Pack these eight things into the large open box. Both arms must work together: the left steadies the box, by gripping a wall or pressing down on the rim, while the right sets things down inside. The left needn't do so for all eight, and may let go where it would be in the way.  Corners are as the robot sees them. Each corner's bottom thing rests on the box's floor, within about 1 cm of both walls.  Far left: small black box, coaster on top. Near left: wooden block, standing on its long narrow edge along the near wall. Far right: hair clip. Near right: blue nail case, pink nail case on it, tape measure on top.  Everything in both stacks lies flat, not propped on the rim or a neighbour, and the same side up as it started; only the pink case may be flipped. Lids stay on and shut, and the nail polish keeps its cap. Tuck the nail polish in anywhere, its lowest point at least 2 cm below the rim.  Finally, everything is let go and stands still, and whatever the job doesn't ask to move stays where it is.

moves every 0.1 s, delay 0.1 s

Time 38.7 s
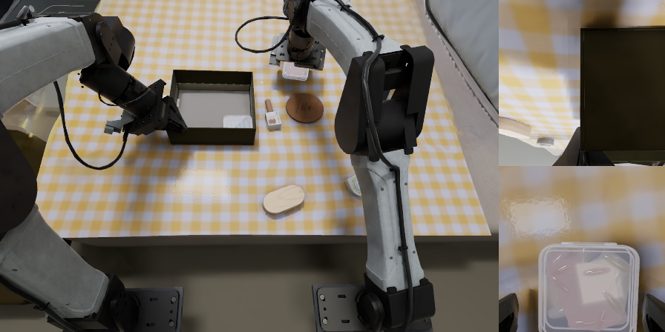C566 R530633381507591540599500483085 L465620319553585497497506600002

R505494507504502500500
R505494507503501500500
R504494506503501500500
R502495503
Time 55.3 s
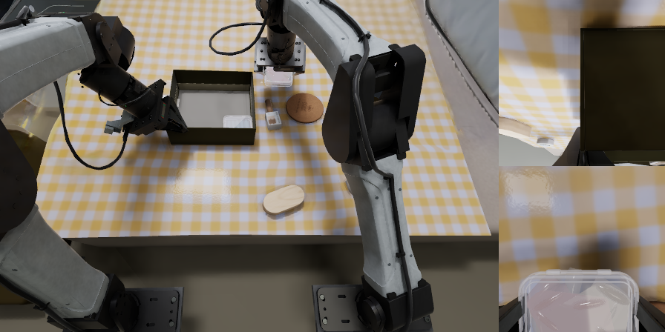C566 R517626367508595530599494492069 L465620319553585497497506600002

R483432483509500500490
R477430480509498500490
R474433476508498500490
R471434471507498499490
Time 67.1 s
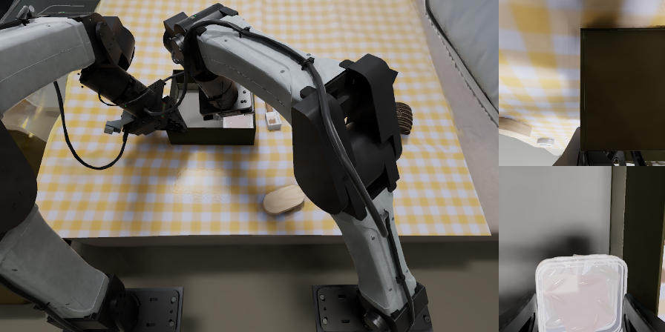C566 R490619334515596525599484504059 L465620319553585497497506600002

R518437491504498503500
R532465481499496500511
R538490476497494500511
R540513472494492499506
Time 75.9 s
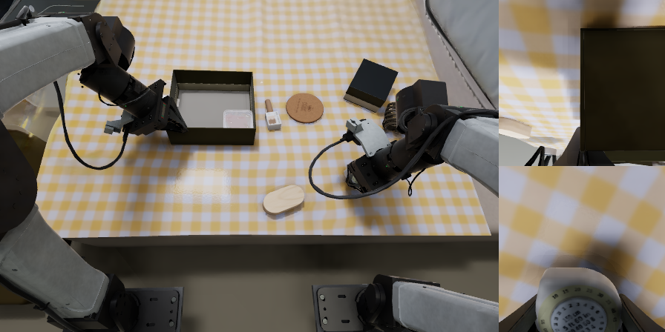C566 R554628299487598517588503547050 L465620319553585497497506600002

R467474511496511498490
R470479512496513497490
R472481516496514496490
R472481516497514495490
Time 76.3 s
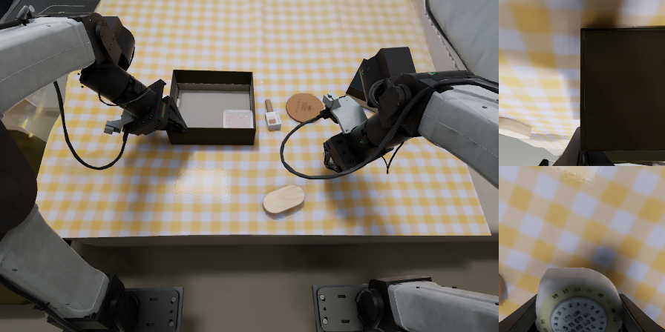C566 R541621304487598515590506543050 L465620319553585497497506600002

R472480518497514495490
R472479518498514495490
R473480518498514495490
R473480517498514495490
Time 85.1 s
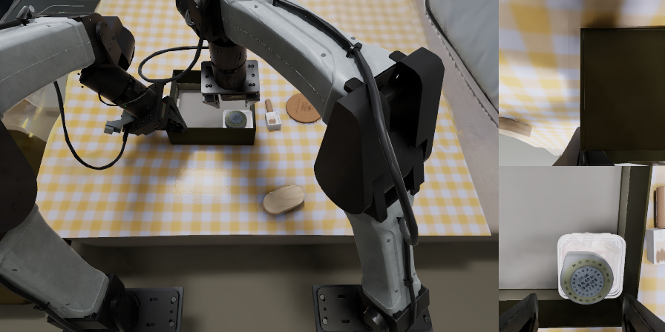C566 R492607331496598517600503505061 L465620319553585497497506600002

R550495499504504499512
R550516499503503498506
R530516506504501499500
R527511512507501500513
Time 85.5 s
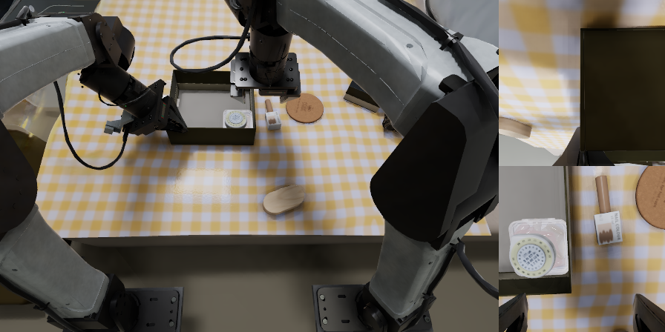C566 R509607328499599516600501500073 L465620319553585497497506600002

R529507514509501501513
R540509510509502500507
R532505510508502500500
R531504511509501500500
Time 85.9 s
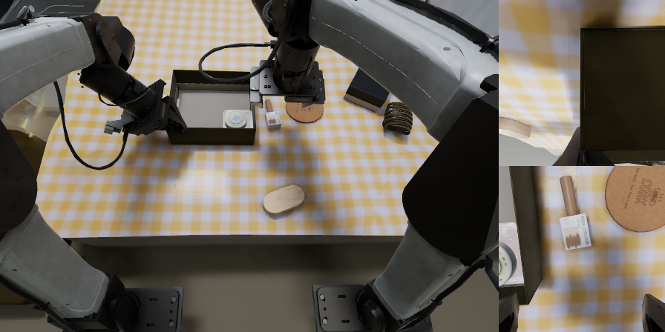C566 R519609329499598519600502498085 L465620319553585497497506600002

R532506511510501500500
R542509509509502499500
R533505510508502499500
R531503511509501499500
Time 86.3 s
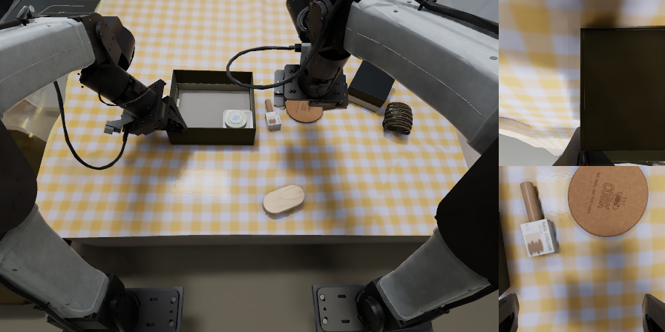C566 R530611329500597523600501495085 L465620319553585497497506600002

R533505510509501499500
R541507507509502499500
R533504509508502499500
R532503509509501500500
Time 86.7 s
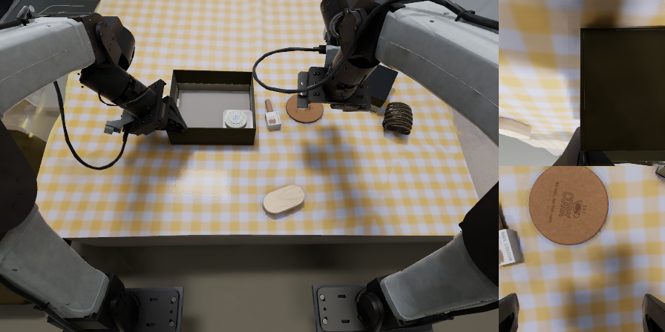C566 R542613330502596527600501492085 L465620319553585497497506600002

R533504509509500500500
R541507507509501499500
R531504508508501499500
R529504509508500500500
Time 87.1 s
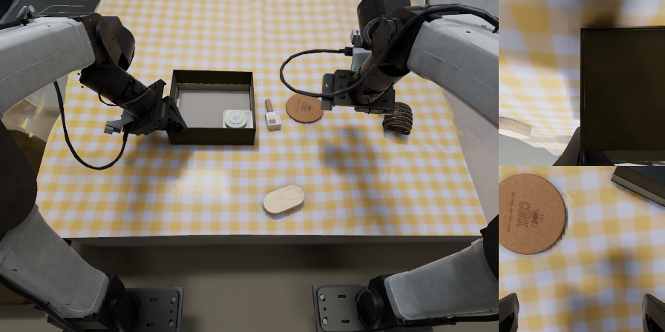C566 R554614330504595531599500489085 L465620319553585497497506600002

R531504509508500500500
R540506507509501500500
R532504506508501499500
R529503507508500499500
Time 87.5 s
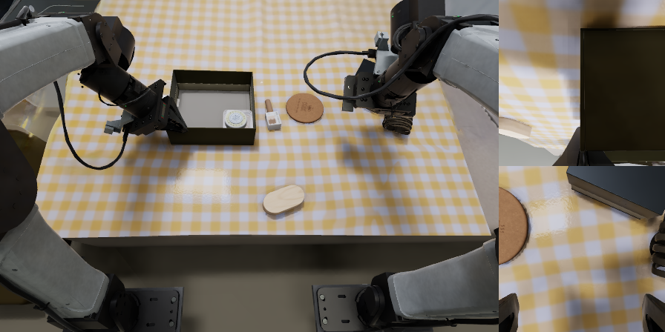C566 R565616331505594534599500486085 L465620319553585497497506600002

R531503509509499500500
R538505508509500500500
R532504506508501499500
R525504507508500499500
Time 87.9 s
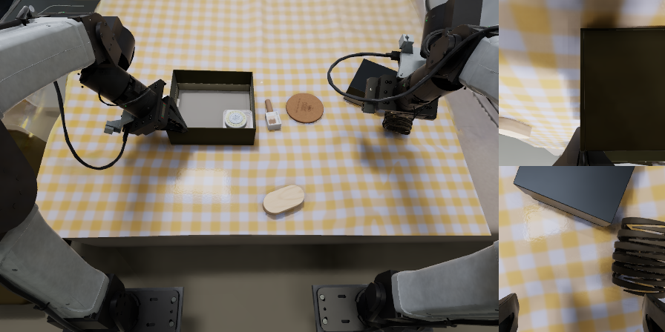C566 R576617331506592538599500484085 L465620319553585497497506600002

R520505507507499499500
R521505507507499500500
R523506506506500500500
R517507506505500500500
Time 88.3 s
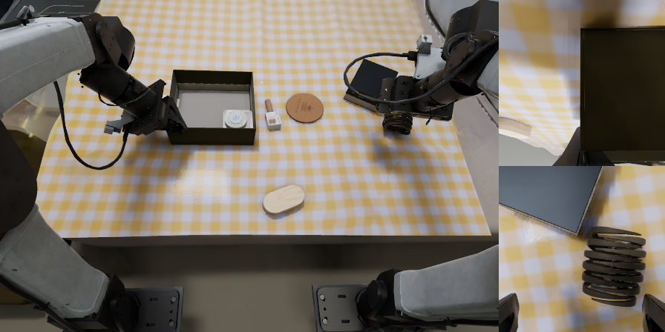C566 R582616332507590542599500484085 L465620319553585497497506600002

R512508505504499500500
R510510505504499500500
R511510505503500500500
R511511504503500500500
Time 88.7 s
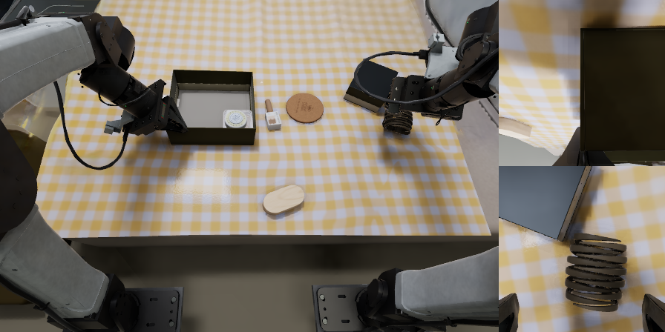C566 R585616332508589544599500484085 L465620319553585497497506600002

R511512504
R510513505
R508513504
R505513505
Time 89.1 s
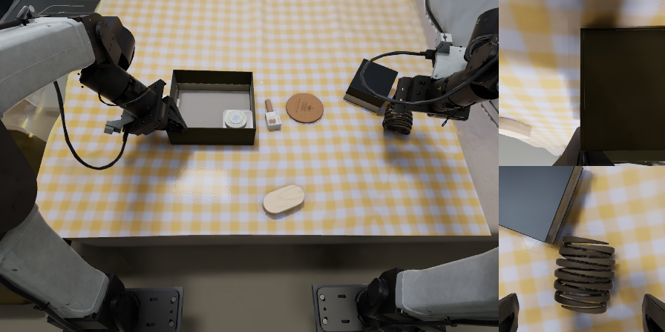C566 R588615332508589545599499484085 L465620319553585497497506600002

R503514505
R503514505
R503514505
R503514505
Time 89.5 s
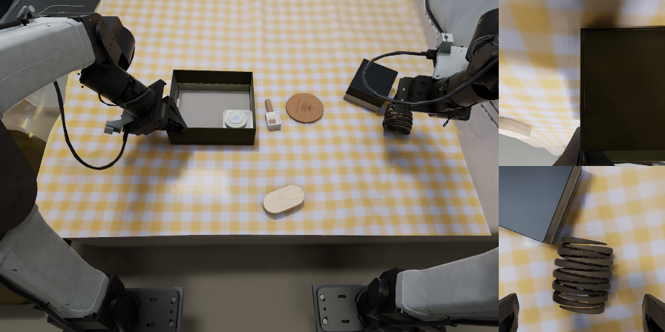C566 R588615333508589546599499484085 L465620319553585497497506600002

R502513503
R501508502
R501502502
R501499502
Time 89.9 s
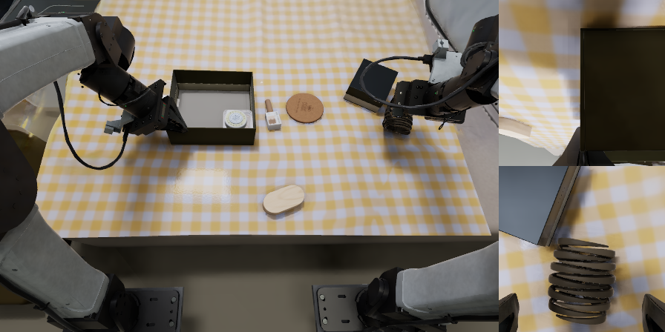C566 R589619334507588546599500484085 L465620319553585497497506600002

hold
hold
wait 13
R500510498500507500500
R500519497500513500500
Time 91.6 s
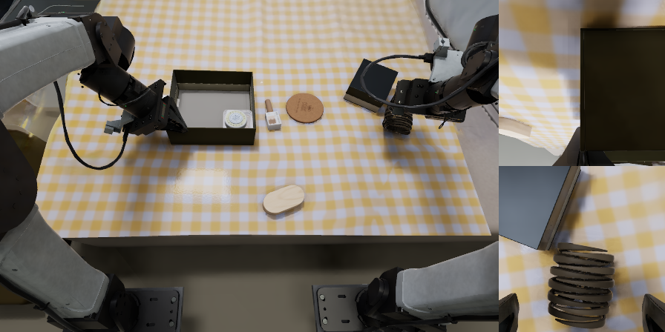C566 R589619334507588546599500484085 L465620319553585497497506600002

R501524500500512500500
R504519507502509499500
R504513514504505498500
R503509514505504497500
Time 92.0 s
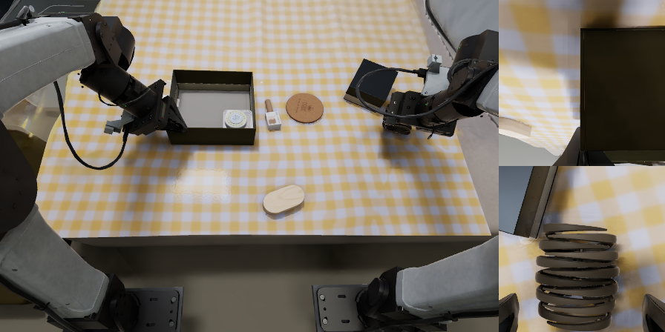C566 R589628331509590543597502476085 L465620319553585497497506600002

R502506512504503497500
R501505510504502497500
R501505510503502497500
R500506509503502497500
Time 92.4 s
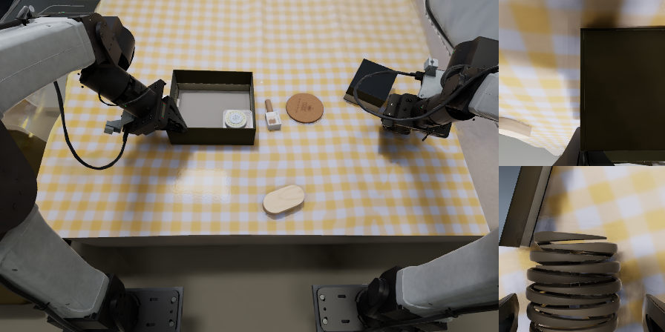C566 R590630333509589544597502475085 L465620319553585497497506600002

R500506509502502497500
R500506509502502498500
R500503509503502498500
R500500508503502498500
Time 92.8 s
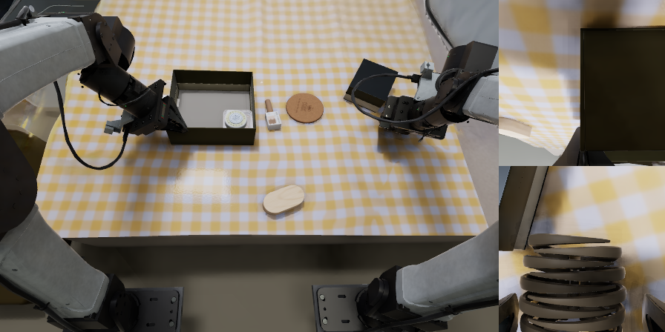C566 R590633333510589544597502475085 L465620319553585497497506600002

R500498507503502498500
R500498506502502498500
R500498506502501498500
R499498506502501498500
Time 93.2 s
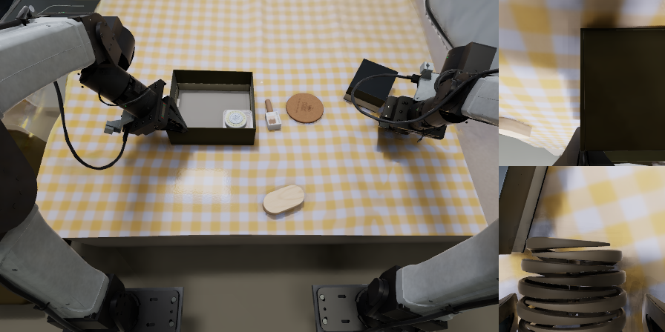C566 R590633334510589544597502474085 L465620319553585497497506600002

R500498505502501498500
R500499504
hold
hold
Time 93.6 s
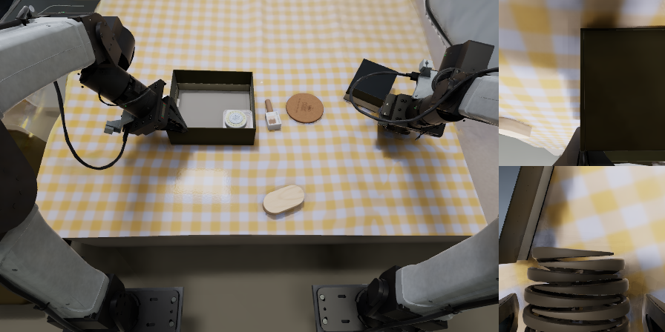C566 R590632335512588546596501474085 L465620319553585497497506600002

hold
hold
hold
R499500499500500500469
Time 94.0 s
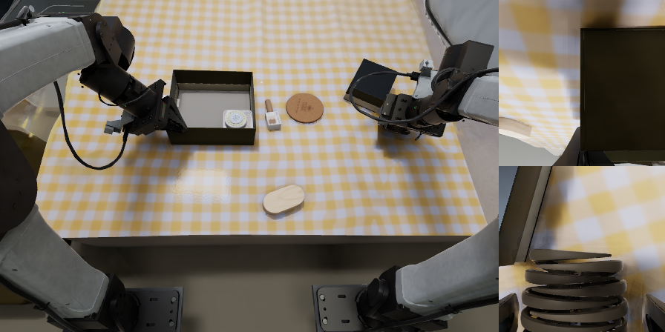C566 R590632335512588546596501473085 L465620319553585497497506600002

R499500499500500500469
R499500499500500500483
R499502498499500500493
R499502498499500501493
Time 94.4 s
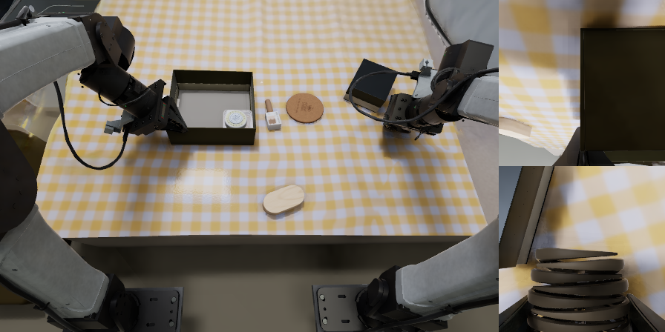C566 R590632336513588547596500473061 L465620319553585497497506600002

R499501498499500501493
R499489498
R499477498
R497457498
R495437501
R480426506502499498490
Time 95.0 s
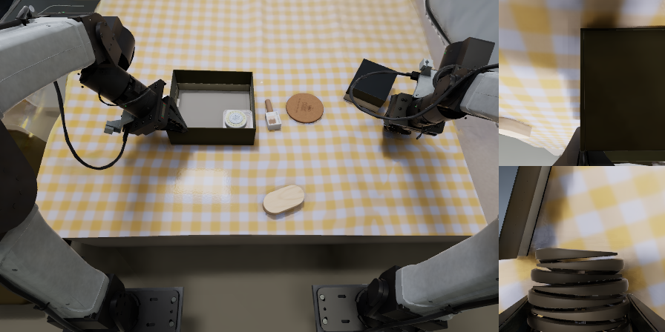C566 R589629334511590542596501473061 L465620319553585497497506600002

R466422510504497497490
R456441507502496497504
R457460503500497497500
R462471501500499497500
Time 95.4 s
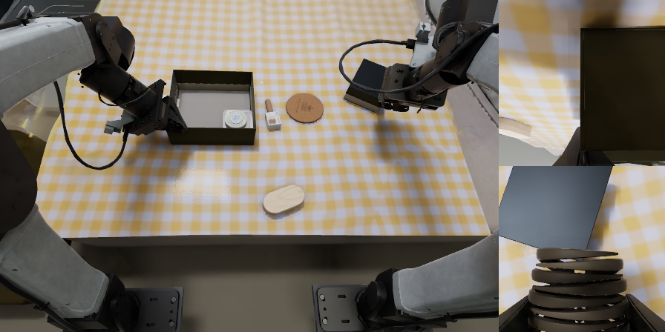C566 R575614339510589544598499480060 L465620319553585497497506600002

R477474501501501497500
R478470506504501497500
R475469509504500496500
R466469511504499496500
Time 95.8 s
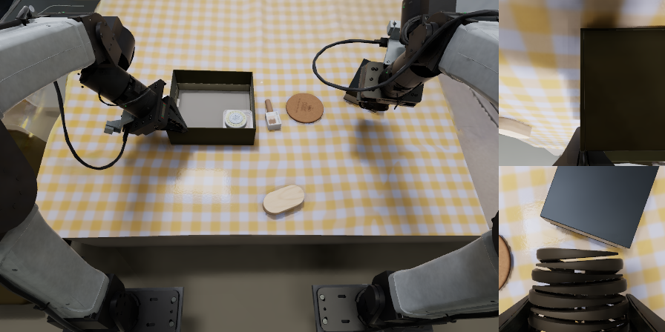C566 R565613338511591541598496482060 L465620319553585497497506600002

R474473509504499497500
R475478508503500497500
R474482508501501497500
R467481511501500497500
